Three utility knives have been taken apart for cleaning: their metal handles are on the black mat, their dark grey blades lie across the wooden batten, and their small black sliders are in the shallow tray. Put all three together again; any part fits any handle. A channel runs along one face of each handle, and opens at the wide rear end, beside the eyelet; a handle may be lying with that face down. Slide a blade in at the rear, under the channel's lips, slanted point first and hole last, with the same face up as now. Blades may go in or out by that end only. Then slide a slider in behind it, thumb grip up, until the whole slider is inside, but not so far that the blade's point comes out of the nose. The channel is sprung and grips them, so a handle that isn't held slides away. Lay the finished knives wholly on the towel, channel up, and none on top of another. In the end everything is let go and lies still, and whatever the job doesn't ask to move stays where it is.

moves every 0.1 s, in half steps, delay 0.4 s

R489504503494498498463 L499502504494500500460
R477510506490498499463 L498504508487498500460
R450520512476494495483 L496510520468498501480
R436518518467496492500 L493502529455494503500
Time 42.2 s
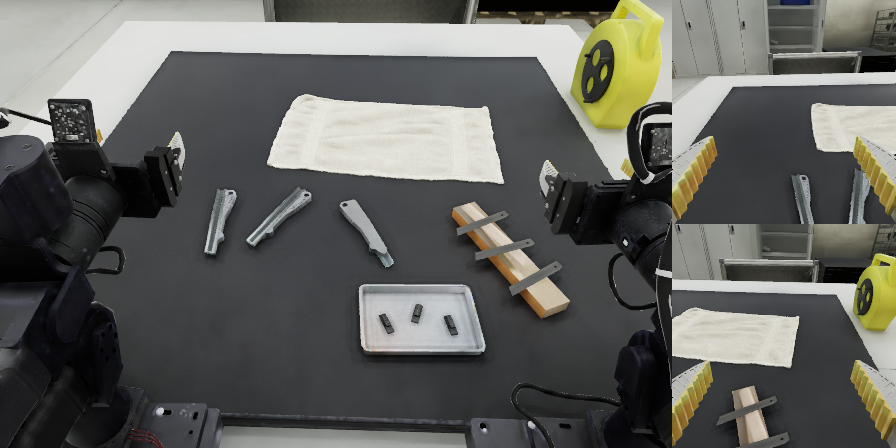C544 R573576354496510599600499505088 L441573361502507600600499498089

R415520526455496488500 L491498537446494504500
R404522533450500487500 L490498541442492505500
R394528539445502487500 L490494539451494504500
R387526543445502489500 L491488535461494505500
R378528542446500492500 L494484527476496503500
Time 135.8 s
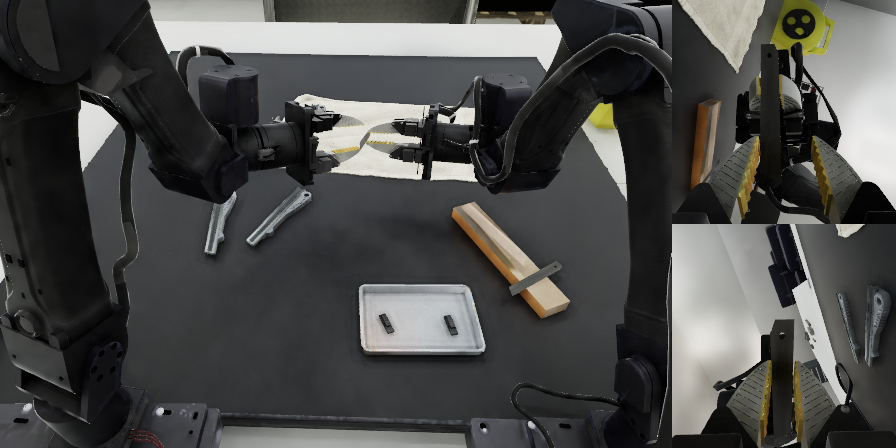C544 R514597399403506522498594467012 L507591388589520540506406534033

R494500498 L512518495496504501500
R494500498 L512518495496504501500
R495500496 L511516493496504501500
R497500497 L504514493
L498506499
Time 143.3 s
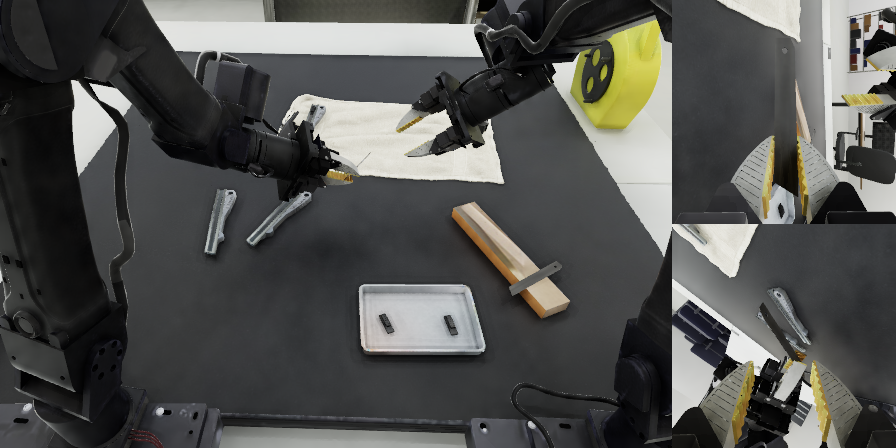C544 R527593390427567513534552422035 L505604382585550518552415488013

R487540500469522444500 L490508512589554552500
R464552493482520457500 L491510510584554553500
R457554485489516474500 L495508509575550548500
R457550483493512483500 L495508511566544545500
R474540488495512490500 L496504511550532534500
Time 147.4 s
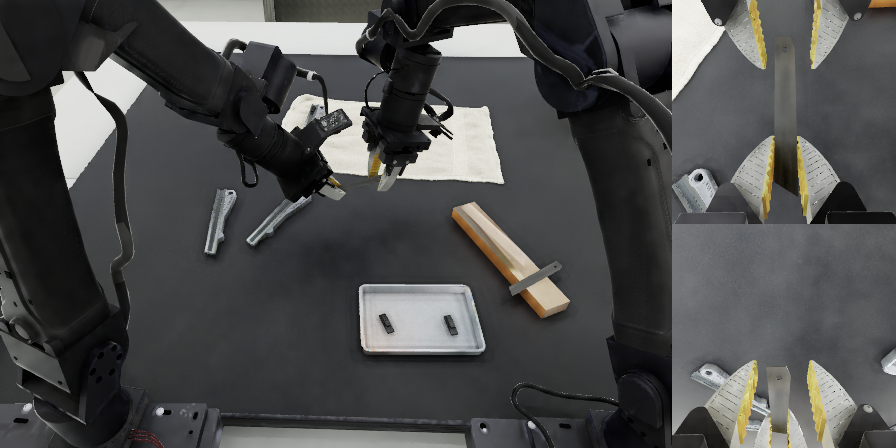C544 R518607385478597490537499407031 L500609381556578528540504408013

R499500504500500500478
R499500504500500500489
hold
hold
hold
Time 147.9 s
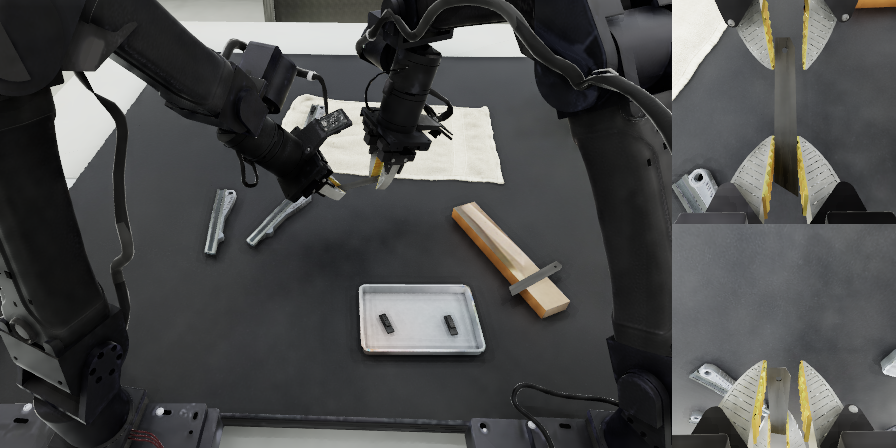C544 R518608385478597490538499407019 L500609381556578528540504408013

R499498504502500501504
R499498504
hold
L500500500498500499538
L500500500500500500538
L501500498498500499520
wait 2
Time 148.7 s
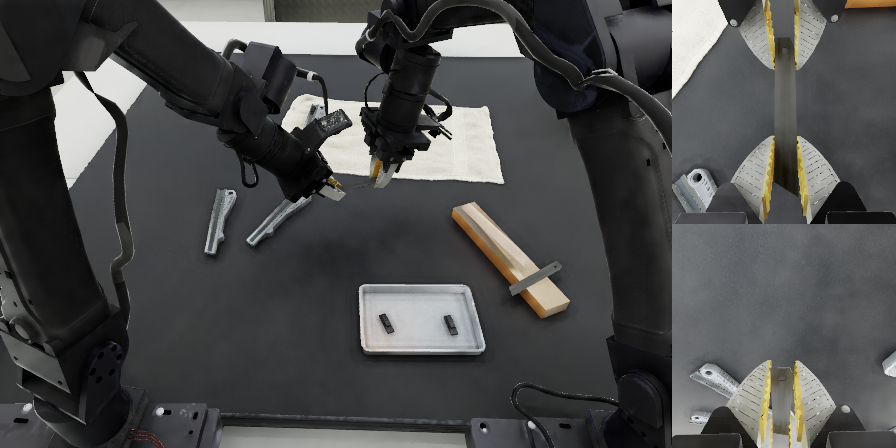C544 R518608386478597491538500408013 L500609381557578528540504408021

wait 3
L493492496
L485484493
R508496500 L469470491502496499500
R516496503500504500500 L452454494507490498500
R543496503500508500500 L430472495507470498500
R570496503499512502500 L417508491502452501500
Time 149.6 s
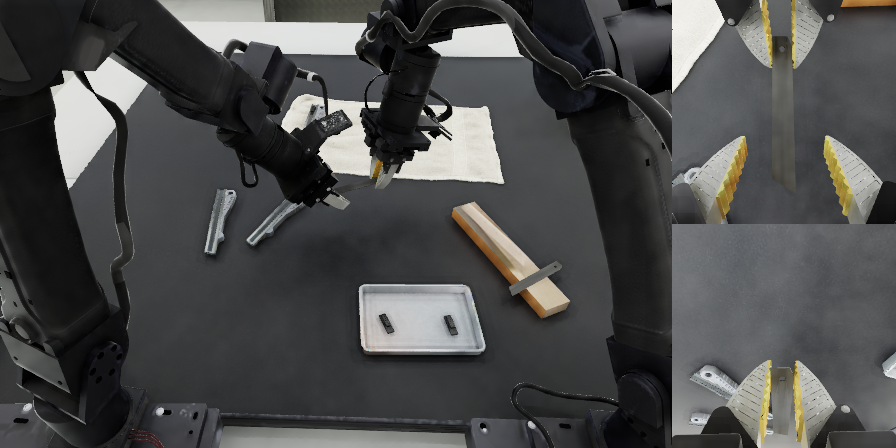C544 R518608386479597491538499408013 L500609380556579526539502408049

R610490509499518502500 L406540492496436501500
R629476514505522504500 L397550496491426503500
R628472514507520504500 L400548499491426503500
R620474510505518504500 L408542501493430504500
R598480507505512504500 L420534503494440505500
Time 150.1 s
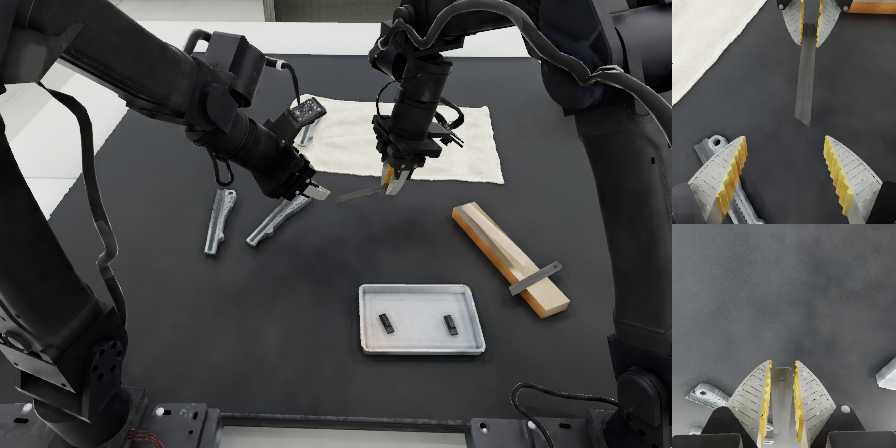C544 R525611385479597489534496406013 L491604379554576537551505414049

R580484504503510503500 L427528501494448505500
R554484502503506503500 L443520503497460503500
R535482500505502504500 L454514501499468504500
R518482497 L465510500501478504500
R507482496 L471508498501484504500
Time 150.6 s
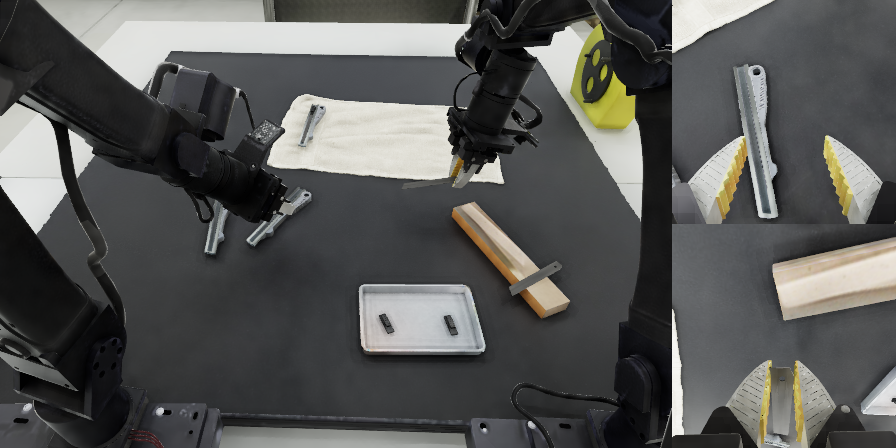C544 R550610388477597493518497402013 L477612378538578551579501439049

R502480499 L475504499503488505500
R502480499 L478504497503490503500
R502480499 L478504497503490503500
R502484499 L478506495501490504500
R500492500 L484504497501492504500
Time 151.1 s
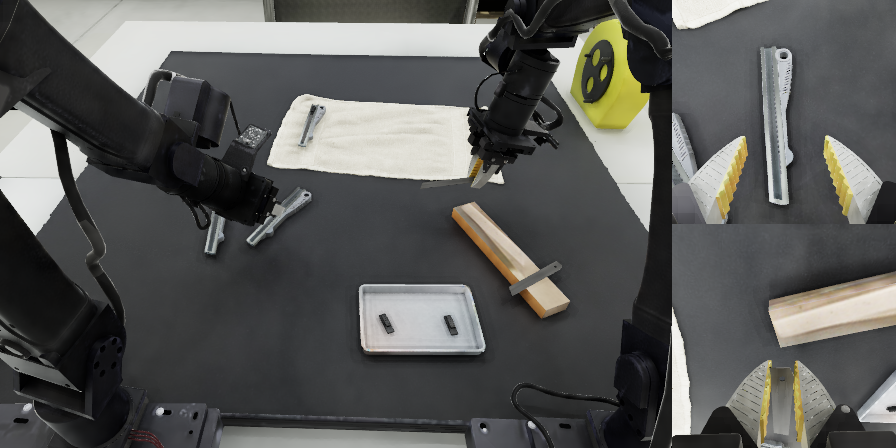C544 R556610388477597493517497401012 L472613379531578554586501449049

L490502499
L494502500
hold
hold
hold
